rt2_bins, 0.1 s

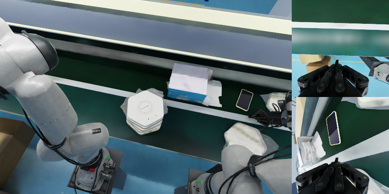R 449 -525 51, 32 53 -79, -40 -68 -61, 0. L 277 832 305, -17 -1 -99, 3 -100 1, 0. Camera -116 1 1003, 50 12 -86, 23 -97 0

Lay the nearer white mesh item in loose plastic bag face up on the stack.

0 128 128 128 129 128 128 255 128 128 128 128 128 128 255
